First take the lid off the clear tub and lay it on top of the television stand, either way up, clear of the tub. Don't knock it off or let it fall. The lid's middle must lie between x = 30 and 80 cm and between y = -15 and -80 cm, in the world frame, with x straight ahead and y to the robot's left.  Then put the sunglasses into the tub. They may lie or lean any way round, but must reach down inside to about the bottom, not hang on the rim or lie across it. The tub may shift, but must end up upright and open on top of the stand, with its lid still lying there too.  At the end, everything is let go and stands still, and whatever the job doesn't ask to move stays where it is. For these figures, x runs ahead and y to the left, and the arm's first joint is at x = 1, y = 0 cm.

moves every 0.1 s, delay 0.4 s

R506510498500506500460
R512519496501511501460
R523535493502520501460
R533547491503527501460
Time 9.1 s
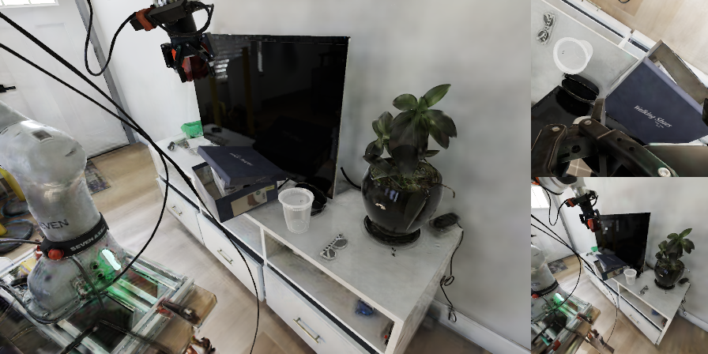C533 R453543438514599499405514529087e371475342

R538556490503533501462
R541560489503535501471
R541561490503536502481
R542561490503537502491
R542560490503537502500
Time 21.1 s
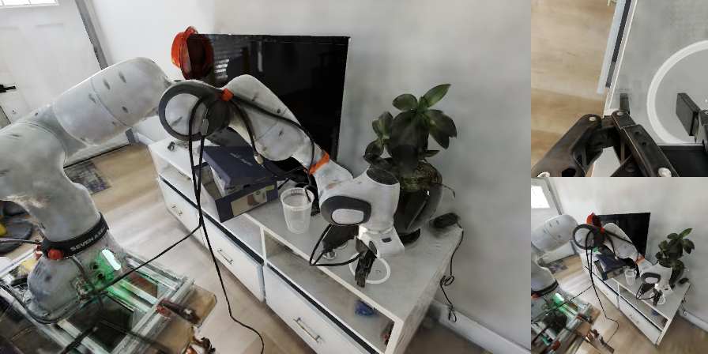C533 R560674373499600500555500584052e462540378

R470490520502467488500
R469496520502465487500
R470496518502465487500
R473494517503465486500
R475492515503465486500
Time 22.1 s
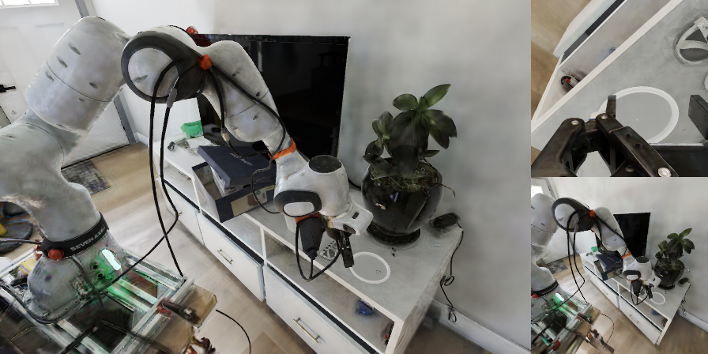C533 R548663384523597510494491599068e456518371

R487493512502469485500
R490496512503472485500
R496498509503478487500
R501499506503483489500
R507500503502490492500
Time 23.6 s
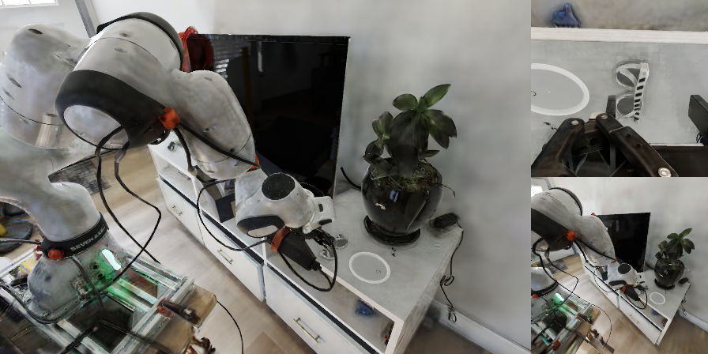C533 R532659395534588534429499571068e453519342

hold
hold
hold
hold
hold
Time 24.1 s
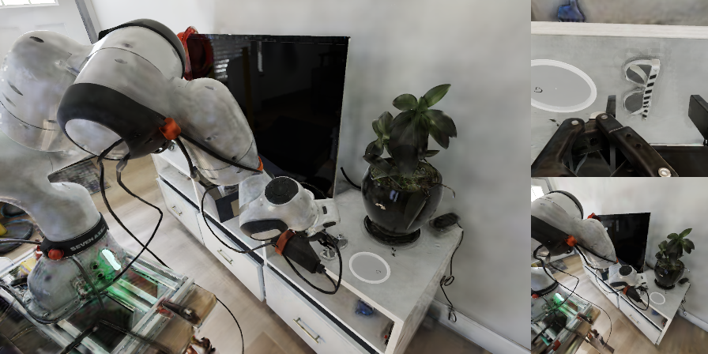C533 R535660394535587535430500571068e454521341

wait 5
R499499498
R499499498
R502511500500501500500
R506523501500502500500
R509534504
R512542507500503500500
R512542508501503500500
R512539507501503499500
R510529505502503499500
R509519502502503499500
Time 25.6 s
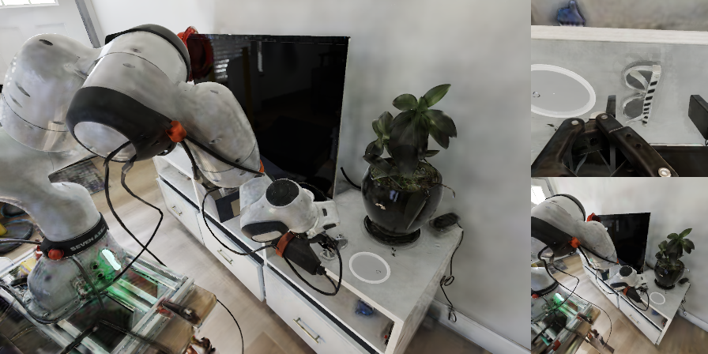C533 R535664395535587534429500571068e455523342

R507512500501503500500
R506508500
R504507500
R503507500
R502507500
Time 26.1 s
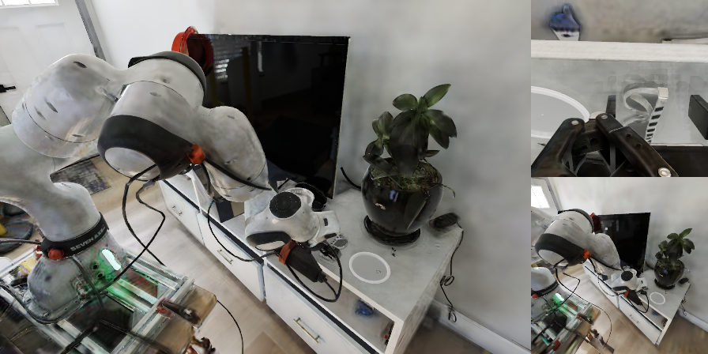C533 R537673397535587534430500571068e459532345

R501506500
R501504500
hold
hold
hold
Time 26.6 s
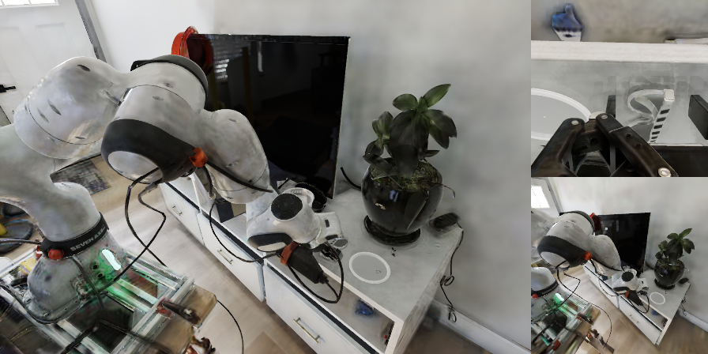C533 R538674397536587534431501572068e459533345

hold
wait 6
R499499500500500500460
R499499500500500500460
R499499500500500500460
R499499500500499500460
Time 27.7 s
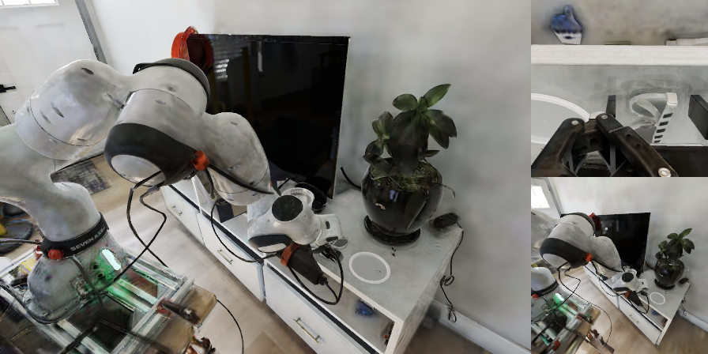C533 R539675397536587534431500573068e460535345

R498499500500499500460
R498498500500499500460
R498484501501503503460
R498470501501507506460
R495451504502514513490
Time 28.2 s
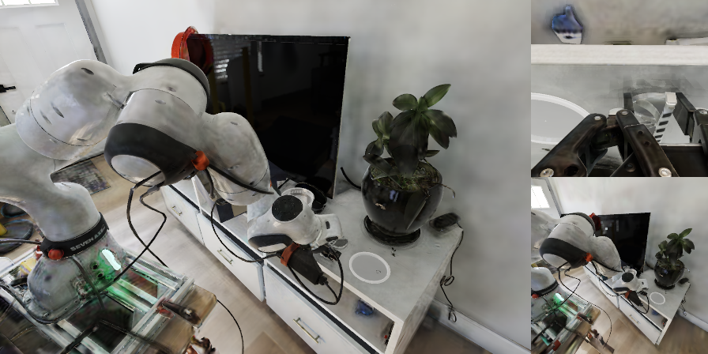C533 R539675397536587534432500573041e460534345

R491436508503518518490
R486432515503521522490
R481434518503523524490
R476442520503525526490
R474450518503526526490
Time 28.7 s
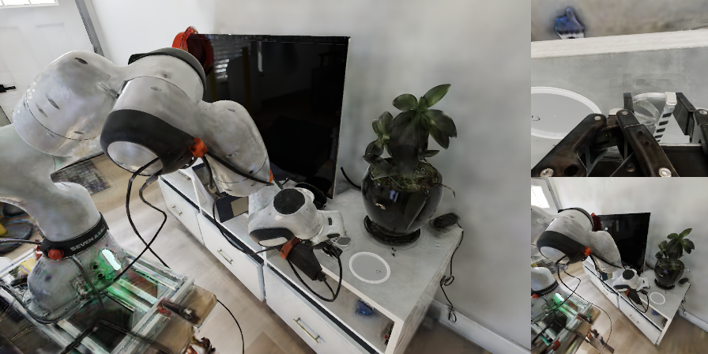C533 R540669397535588533439495579041e458529347

R475455516502526526490
R477458515502526525490
R479458515503526525490
R482457517503526525490
R484457519504527525490
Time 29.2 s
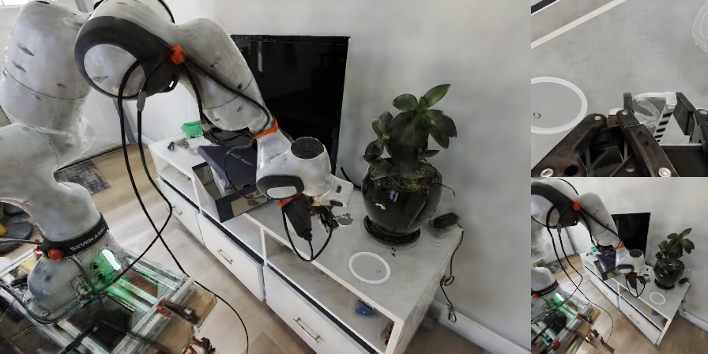C533 R537648405518594530470476592041e450507359

R485458520504527524490
R485461522504526524490
R485465523504526525490
R484471526504526525490
R484475528505526525490
